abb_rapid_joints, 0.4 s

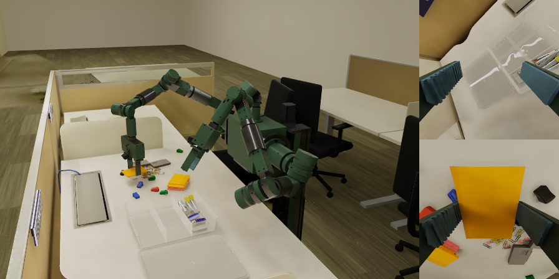R joints 29 92 -37 -53 136 82 27, 632 -141 62, 0 0 -100, 25 -97 0, 75. L joints -24 56 -39 -107 -89 125 -29, 536 378 279, 57 2 -82, -51 -78 -38, 86. Torso joints 509. Base. Head -18 46. Camera 899 1464 791, -35 -87 -34, -93 37 0
T_ROB_R: MoveAbsJ [28.8,92.1,-36.8,-53.1,135.5,81.9,27.5], vmax, fine, tool0;
T_ROB_R: g_MoveTo 74.9;
T_ROB_L: MoveAbsJ [-23.5,55.5,-38.9,-106.5,-88.9,124.6,-29.2], vmax, fine, tool0;
T_ROB_L: g_MoveTo 86.0;
Set_torso [508.8];
Set_base [0.0,0.0,0.0];
Set_head [-17.9,46.0];

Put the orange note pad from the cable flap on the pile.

T_ROB_R: MoveAbsJ [33.2,93.4,-31.9,-65.0,135.5,79.4,21.8], vmax, fine, tool0;
T_ROB_R: g_MoveTo 64.2;
Set_head [-17.9,45.9];
